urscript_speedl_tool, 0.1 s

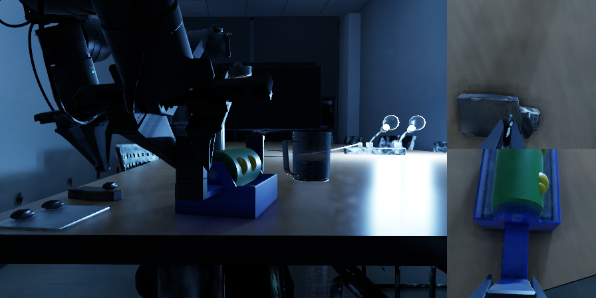R -31 22 362, 21 75 63, 95 0 -31, 28. L -178 40 548, 20 95 25, 91 -9 -39, 6. Camera 92, 0 4 100, 100 0 0

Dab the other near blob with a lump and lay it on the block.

speedl(in_tool([0.004, -0.041, -0.001, -0.17, 0.01, 0.20]), a=5) # right
rq_move(255) # right
speedl(in_tool([-0.009, -0.001, 0.028, -0.02, -0.02, 0.00]), a=5) # left
rq_move(255) # left
